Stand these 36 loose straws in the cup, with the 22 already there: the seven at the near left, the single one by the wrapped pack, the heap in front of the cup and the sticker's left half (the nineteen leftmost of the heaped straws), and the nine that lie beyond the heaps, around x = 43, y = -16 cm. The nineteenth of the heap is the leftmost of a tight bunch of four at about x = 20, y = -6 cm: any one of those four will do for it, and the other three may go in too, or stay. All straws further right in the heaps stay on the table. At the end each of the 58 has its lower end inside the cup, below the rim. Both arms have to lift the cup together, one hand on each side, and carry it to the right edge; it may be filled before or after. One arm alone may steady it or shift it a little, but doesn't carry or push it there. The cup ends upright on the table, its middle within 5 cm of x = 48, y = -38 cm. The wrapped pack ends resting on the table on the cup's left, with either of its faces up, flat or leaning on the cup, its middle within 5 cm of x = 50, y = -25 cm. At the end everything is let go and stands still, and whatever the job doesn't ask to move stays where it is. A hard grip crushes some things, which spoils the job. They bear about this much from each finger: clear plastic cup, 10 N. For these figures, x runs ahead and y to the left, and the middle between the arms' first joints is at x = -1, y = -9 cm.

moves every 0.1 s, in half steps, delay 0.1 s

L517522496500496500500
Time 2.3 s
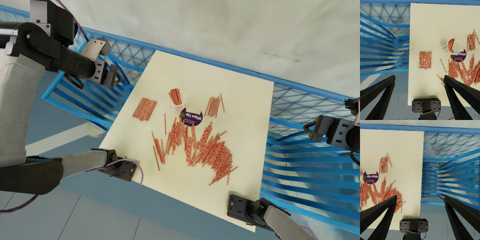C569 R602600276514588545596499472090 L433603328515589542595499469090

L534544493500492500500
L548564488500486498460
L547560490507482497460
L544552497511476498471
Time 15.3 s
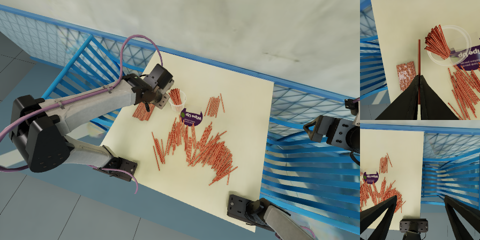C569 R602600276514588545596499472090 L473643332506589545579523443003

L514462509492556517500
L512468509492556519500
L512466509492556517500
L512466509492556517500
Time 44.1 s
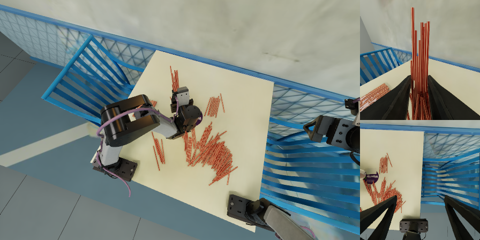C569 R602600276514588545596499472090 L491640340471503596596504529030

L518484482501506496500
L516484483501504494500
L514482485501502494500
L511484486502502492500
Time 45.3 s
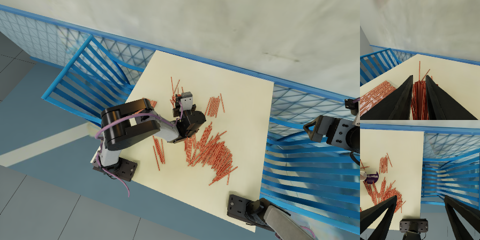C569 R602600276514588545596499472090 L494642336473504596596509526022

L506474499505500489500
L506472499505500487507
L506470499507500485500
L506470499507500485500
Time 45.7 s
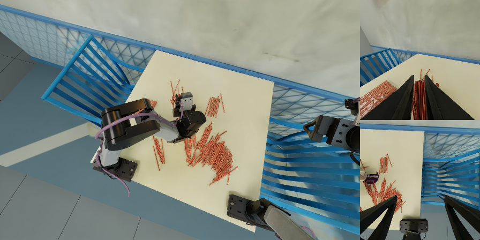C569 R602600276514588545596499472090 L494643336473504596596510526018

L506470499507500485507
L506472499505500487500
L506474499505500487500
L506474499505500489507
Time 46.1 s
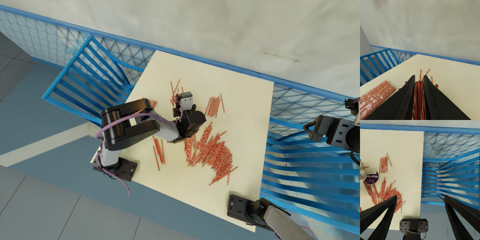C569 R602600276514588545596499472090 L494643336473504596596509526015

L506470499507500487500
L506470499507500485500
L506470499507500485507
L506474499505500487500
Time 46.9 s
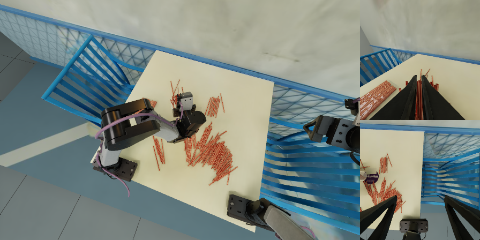C569 R602600276514588545596499472090 L494643336473504596596510526008

L506470499507500485507
L506470499507500485500
L506474499505500487500
L506474499505500489507
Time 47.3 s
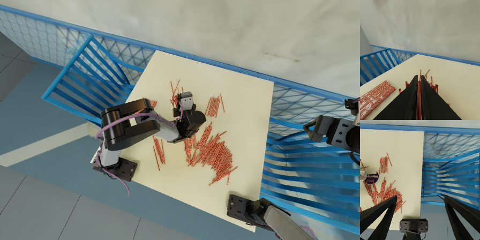C569 R602600276514588545596499472090 L494642336473504596596509526005

L504474499505500489500
L504474499505500489500
L504474499505500487507
L504474499505500487500
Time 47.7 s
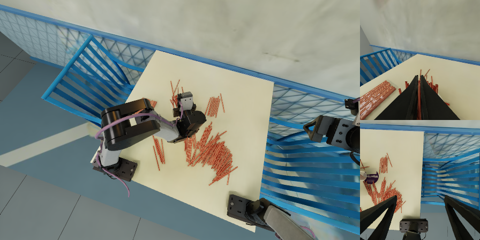C569 R602600276514588545596499472090 L494642336473504596596509526004

L504470499505500489517
L506468499505500489518
L506462499505502487524
L506454499507502485514
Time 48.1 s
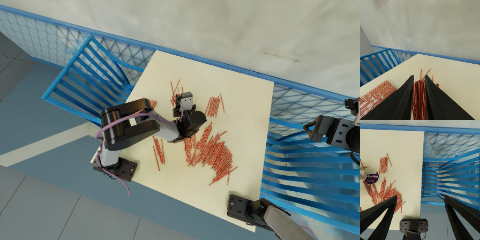C569 R602600276514588545596499472090 L494643336473504596596510527023

L506430501503502484507
L506410501500502484500
L501412504484504480500
L499428506470506477500
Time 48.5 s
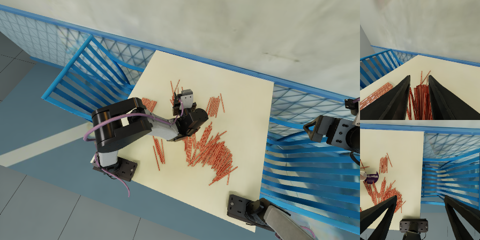C569 R602600276514588545596499472090 L495633336473506596596506526033

L489468504454508484500
L475504501444508492500
L467518499438506493500
L466514495439506491500
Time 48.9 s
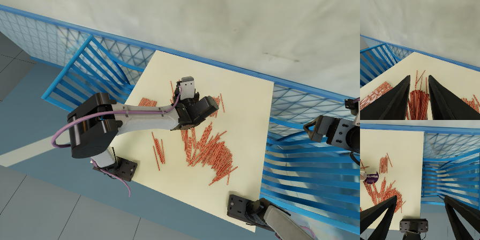C569 R602600276514588545596499472090 L496628338478524595597504522033

L473504492442506485500
L479496493443506481500
L485492495445506480500
L487490495445506480500
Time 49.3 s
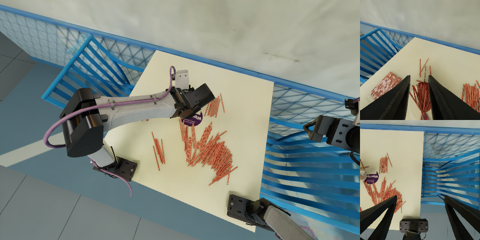C569 R602600276514588545596499472090 L492631339480554582598508519033

L490490492445508482500
L492490490447508480500
L492492490447510482500
L494496489446512484500
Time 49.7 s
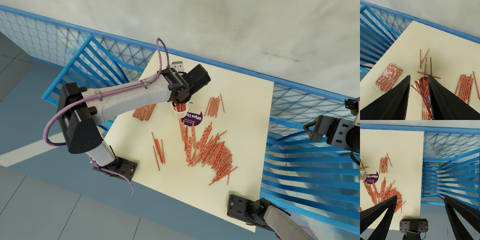C569 R602600276514588545596499472090 L489630340486575565598504517033

L499500487459510489500
L505506487473510492500
L507510485484508497500
L508504492492506498500
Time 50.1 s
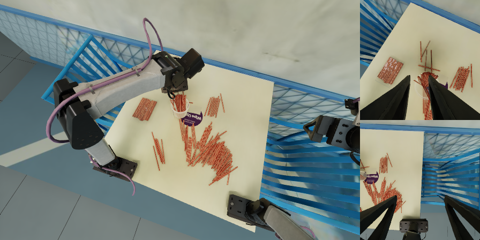C569 R602600276514588545596499472090 L488630339490584553599502515033

L509498498497504497500
L508494502
L509492504
L511492505501504494500
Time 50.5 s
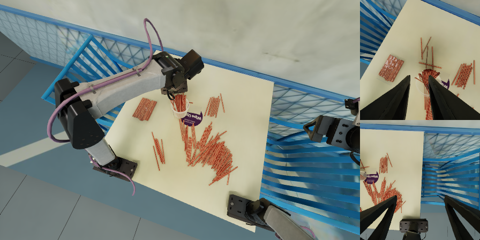C569 R602600276514588545596499472090 L487631338489586550599504514033

L511490505503504495500
L511490505503504495500
L511490506503502495500
L511490506503502495500
L511490506503502495500
L511490506503502495500
L511490506503502495500
L509490506503502495500
L509490506
L507492506
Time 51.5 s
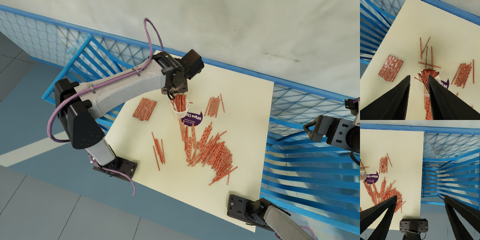C569 R602600276514588545596499472090 L488631338490586550599503513033

L505492503
L505492503
L503494503
L503492503
L503494503
L503494503
L503494503
L515496487496516499495
L525500471489530502495
L534504456483542502494
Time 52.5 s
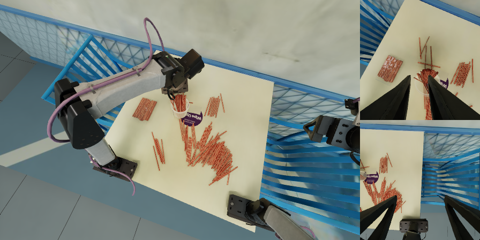C569 R602600276514588545596499472090 L489631338492586550599503510030

L538504447481548502494
L535504444481550504494
L531504441479552504494
L530504439478552505494
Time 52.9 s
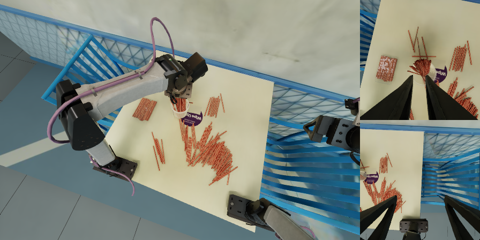C569 R602600276514588545596499472090 L496634331502591541599505485021

L530502437478552505494
L530504437478552505494
L534504440479552504494
L533516442477552503495
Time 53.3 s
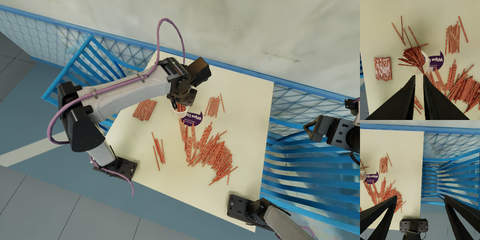C569 R602600276514588545596499472090 L500635323507595532593505463013

L533530442476552505495
L528558449478546505495
L524578456483538504495
L515568468487526503500
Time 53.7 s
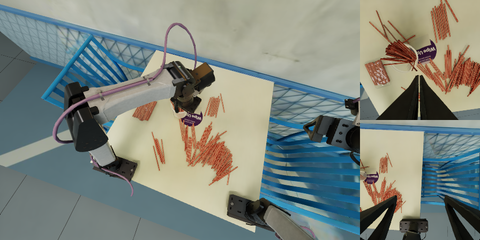C569 R602600276514588545596499472090 L505639316511597520582502442001

L511566480492516500500
L510560490497508497500
L497546503498504498500
L487528513
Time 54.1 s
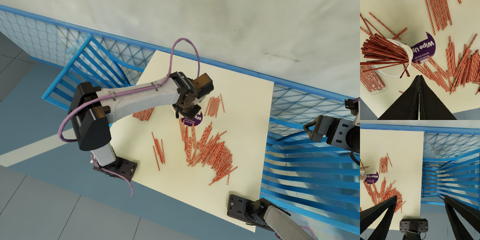C569 R602600276514588545596499472090 L505649313511598515577501436000

L478512526
L466508534
L457506536
L458502532
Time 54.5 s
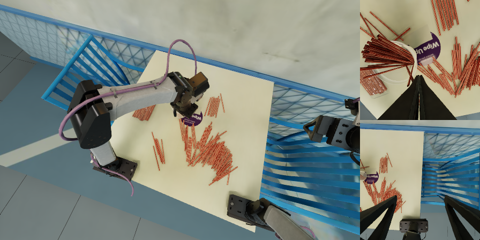C569 R602600276514588545596499472090 L501652319510598515577502436000

L461498530
L463494529499504496500
L463492529501504494500
L461490528501504494500
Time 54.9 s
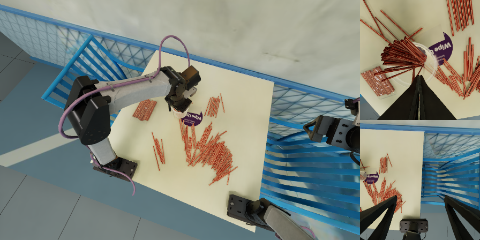C569 R602600276514588545596499472090 L495653325509599514577502436000

L467478521504500493500
L476464517506496491500
L488448510510488490500
L493438503513482488500
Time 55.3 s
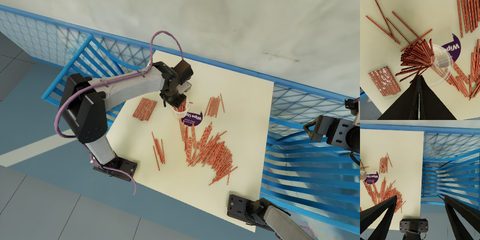C569 R602600276514588545596499472090 L491652328510598515578502438000

L494432501513476488500
L493428503513472488500
L493426505515470489500
L495424505517470489500
